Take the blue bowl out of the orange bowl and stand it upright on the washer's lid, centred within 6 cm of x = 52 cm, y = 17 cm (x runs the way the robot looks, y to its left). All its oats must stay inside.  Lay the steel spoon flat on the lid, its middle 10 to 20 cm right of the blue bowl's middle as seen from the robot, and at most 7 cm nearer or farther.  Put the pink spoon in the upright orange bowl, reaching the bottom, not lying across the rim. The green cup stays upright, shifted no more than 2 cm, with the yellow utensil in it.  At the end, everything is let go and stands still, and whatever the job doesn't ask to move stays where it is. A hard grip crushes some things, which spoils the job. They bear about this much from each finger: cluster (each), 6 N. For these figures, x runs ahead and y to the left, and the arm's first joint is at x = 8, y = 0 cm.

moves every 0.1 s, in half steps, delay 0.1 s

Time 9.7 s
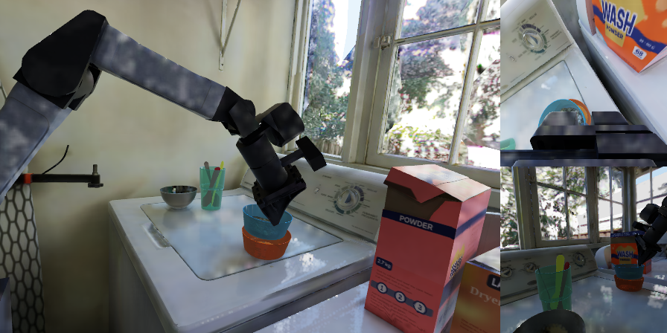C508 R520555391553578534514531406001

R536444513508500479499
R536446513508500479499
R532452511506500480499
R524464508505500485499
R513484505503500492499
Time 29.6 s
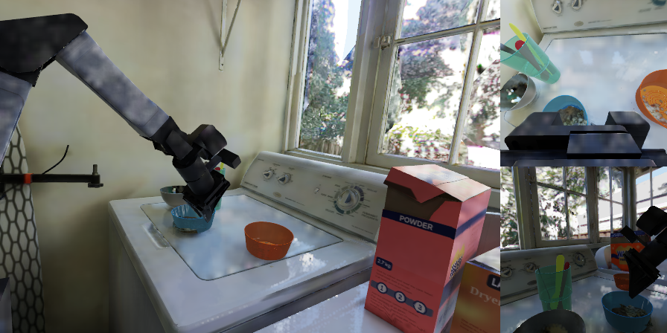C508 R477566421529569566578524441026

R467372599510496466513
R461376613510496464521
R461386610508500465511
R473398591507504469519
R482410577507506472508
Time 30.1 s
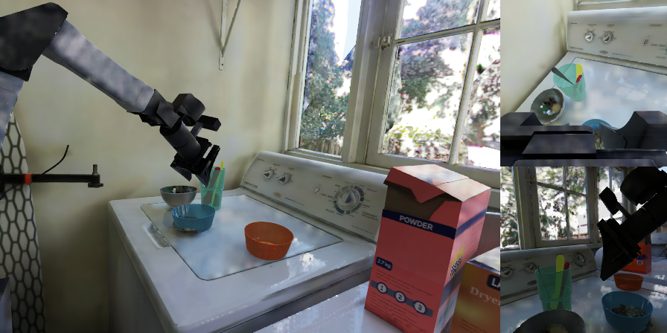C508 R467545444534559573587510452061

R492436556504508477511
R497464541499510484500
R504492519495510491500
R504500507495508494500
R506500497496508496500
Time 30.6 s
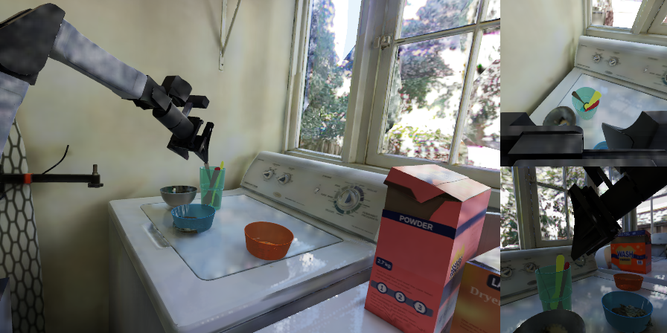C508 R463533456540551576588502452072

R507496496497506497500
R506494500
R504492502
R504492502
R503494500
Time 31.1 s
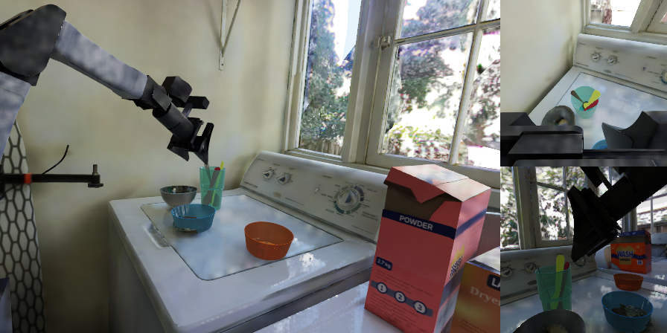C508 R463533456541552575587501451072

R503496500
hold
hold
hold
hold
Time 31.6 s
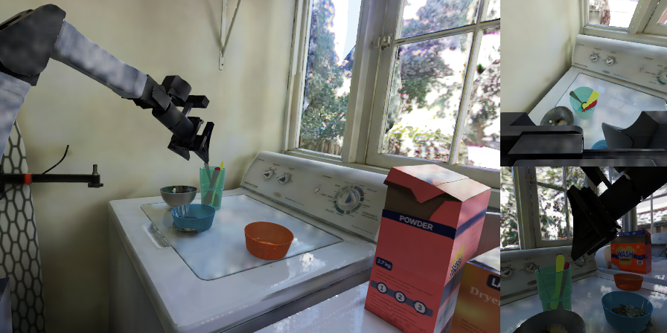C508 R464533456543552574587500450072

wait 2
R510498510513508493500
R519498520523516487500
R527498526533522483500
R532498528537524481500
R538488532543526479500
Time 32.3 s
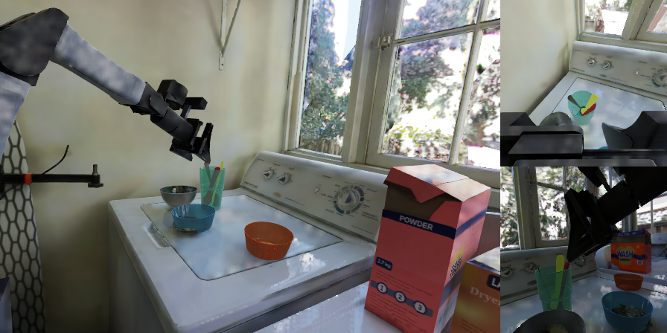C508 R466534458550544575584498445072

R543482534547528478500
R543486534546528479495
R537490531543526479495
R529490519533520486500
R522496512526514490500
